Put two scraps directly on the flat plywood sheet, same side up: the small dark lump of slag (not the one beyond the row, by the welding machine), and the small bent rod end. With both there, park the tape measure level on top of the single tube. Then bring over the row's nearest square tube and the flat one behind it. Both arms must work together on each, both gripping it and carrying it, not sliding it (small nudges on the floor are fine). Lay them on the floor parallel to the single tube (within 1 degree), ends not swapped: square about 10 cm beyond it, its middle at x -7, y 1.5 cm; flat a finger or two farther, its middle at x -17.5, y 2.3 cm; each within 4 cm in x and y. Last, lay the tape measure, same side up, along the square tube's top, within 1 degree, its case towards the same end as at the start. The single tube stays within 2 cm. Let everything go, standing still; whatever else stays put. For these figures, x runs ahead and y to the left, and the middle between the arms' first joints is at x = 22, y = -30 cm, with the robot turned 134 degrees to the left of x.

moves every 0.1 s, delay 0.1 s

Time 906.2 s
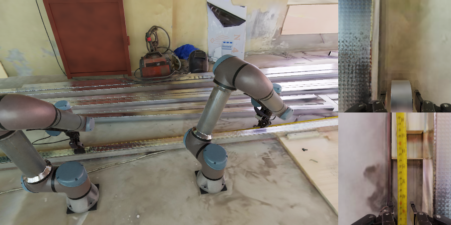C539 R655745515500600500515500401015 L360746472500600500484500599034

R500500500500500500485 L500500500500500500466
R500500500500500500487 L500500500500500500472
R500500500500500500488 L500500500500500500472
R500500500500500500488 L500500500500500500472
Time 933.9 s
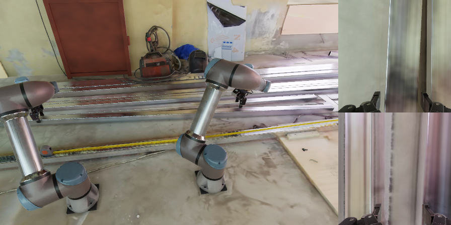C539 R631742574500600500512500401066 L273744535500600500489500599066

L500497501
L500498501
L500498501
hold
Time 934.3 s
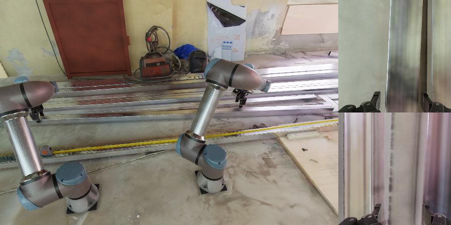C539 R632742574500600500511500401066 L273743535500600500489500599066

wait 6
R500494499
R500488499
R500482498
R501483499
R502485494501500499500
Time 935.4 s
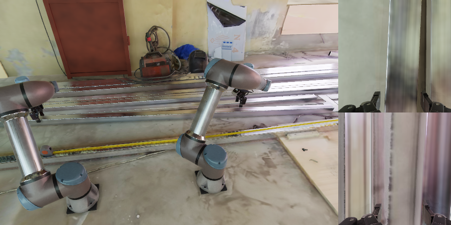C539 R631740574499600499511499401066 L273743535500600500489500599066

R503490489
R503492485501501499500 L500501500500501500500
R503495483 L500501500
R502496487 L500500500
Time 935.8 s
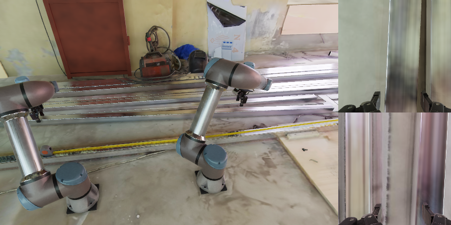C539 R632738571500600500511500401066 L273743535500600500490500599066

R502497487 L500500500
R502498488500501500500 L500500500
R502498488 L500500500500501500500
R502498488
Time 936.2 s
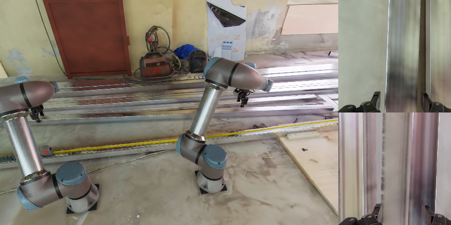C539 R632737568500600500510500401066 L273743535500600500490500600066

R502498488500501500500 L500500499
R502499489 L500500499
R502499490 L500500499
R502499492501501499500 L500501499
